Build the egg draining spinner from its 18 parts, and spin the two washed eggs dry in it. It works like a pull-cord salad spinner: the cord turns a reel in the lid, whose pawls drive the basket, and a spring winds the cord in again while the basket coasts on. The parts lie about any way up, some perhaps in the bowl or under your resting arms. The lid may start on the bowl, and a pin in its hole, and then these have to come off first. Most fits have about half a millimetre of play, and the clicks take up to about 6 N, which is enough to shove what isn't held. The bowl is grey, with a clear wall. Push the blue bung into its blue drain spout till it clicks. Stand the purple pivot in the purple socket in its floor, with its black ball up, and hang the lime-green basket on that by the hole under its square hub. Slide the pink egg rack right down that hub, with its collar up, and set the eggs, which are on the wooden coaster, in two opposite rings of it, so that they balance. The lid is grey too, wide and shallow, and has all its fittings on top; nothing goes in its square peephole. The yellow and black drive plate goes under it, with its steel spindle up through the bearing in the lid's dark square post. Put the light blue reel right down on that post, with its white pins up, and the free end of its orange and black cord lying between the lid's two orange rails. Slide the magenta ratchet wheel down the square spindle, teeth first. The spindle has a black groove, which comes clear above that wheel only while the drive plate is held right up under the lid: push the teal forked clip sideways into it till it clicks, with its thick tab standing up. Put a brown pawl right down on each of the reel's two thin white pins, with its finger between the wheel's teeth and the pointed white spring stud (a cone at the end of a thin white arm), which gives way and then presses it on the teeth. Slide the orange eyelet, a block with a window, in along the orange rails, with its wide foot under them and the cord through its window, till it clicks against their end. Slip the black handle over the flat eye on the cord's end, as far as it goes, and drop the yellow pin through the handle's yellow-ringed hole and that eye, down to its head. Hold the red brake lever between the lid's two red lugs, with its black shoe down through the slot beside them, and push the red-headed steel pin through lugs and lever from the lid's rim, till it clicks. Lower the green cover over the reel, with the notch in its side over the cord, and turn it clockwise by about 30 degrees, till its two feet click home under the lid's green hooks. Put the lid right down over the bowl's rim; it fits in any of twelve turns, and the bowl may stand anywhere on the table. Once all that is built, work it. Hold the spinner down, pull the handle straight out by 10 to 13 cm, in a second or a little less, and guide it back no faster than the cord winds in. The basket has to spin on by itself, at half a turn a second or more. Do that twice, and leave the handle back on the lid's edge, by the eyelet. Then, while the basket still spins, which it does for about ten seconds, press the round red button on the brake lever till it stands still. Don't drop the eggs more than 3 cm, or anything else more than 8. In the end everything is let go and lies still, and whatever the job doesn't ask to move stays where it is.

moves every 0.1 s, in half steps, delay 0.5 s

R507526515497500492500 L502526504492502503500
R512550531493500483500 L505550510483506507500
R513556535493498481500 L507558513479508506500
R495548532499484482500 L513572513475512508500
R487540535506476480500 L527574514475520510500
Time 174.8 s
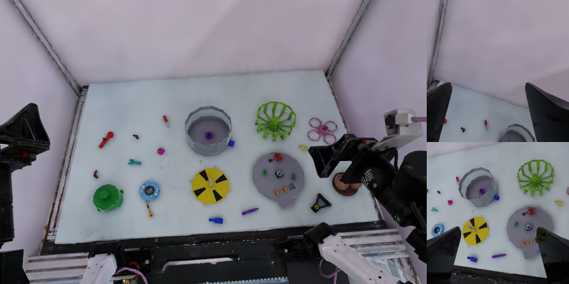C560 R558624318475532591594530515084 L410586316476475594592464514084

R496546544506482476500 L533584515471522512500
R503526536510488481500 L527564510479518510500
R509524539510492481500 L523564510477516512500
R512528545510494479500 L519570510477516512500
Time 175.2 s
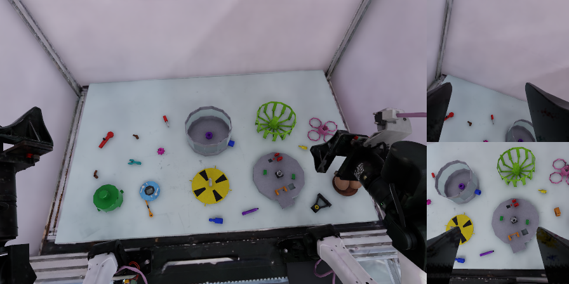C560 R563634323486543589597525504084 L408591317473480594592467519084

R514546553506494474500 L521580512473516514500
R514546551506494476500 L521594514469518516500
R514534549508496477500 L521598514467518515500
R514518545512498481500 L517588511471514516500
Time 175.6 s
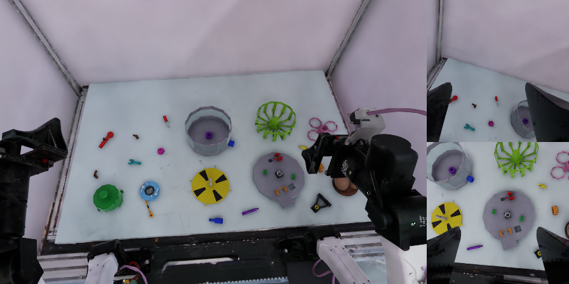C560 R562645327482549585598517511084 L411602319480492598594471517084

R511500533513500485500 L519588512471516516500
R510486525513502491500 L517588511471516516500
R509480517515502493500 L509582509473510516500
R505480514512500495500 L507588511471510516500
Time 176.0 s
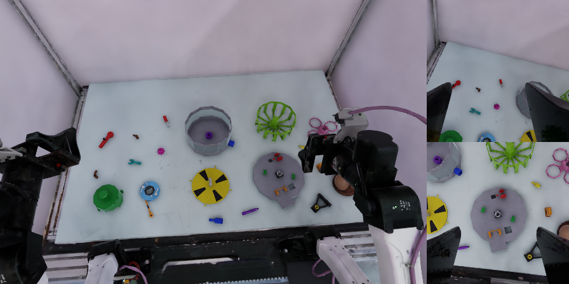C560 R563655332484555582599508514084 L413613322486505599596477514084

R505480512512500497500 L511592513471512516500
R505482510510502497500 L507586513473510516500
R503484508510502497500 L505584514473510514500
R504488506506502498500 L505572512475510514500
